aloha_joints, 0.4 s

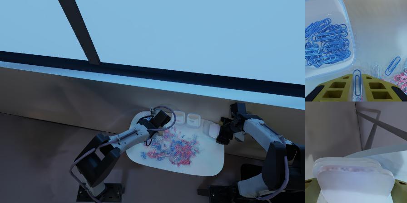R joints -4 98 54 -40 -8 105, 302 -303 23, 11 14 -98, -94 32 -6, 79. L joints -44 108 66 -26 -12 -32, 322 53 35, 40 -9 -91, -17 -99 2, 7. Camera 27 55 898, 46 2 -89, 2 -100 -1
[-0.765, 1.890, 1.149, -0.459, -0.209, -0.560, 0.08, -0.066, 1.719, 0.946, -0.702, -0.145, 1.840, 0.84]

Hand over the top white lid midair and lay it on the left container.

[-0.765, 1.890, 1.149, -0.459, -0.209, -0.560, 0.04, -0.066, 1.703, 0.973, -0.741, -0.145, 1.840, 0.81]
